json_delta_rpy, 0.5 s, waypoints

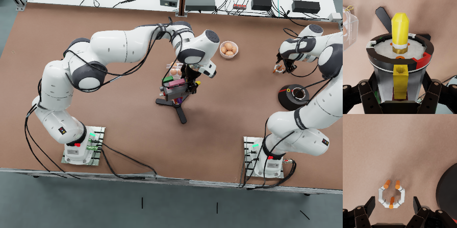R 527 -651 63, 0 1 -100, -90 -44 0, 76. L 266 -36 234, -12 24 -96, -92 -38 2, 75. Camera -302 10 1276, 36 1 -93, 6 -100 1

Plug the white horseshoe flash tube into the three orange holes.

{"right": {"position": {"x": 8.2, "y": -0.2, "z": -18.5}, "rotation": {"roll": 0.0, "pitch": 0.0, "yaw": -1.6}}, "left": {"position": {"x": 7.1, "y": -6.0, "z": -21.1}, "rotation": {"roll": 0.2, "pitch": -0.7, "yaw": 0.0}, "grip": 0.39}}
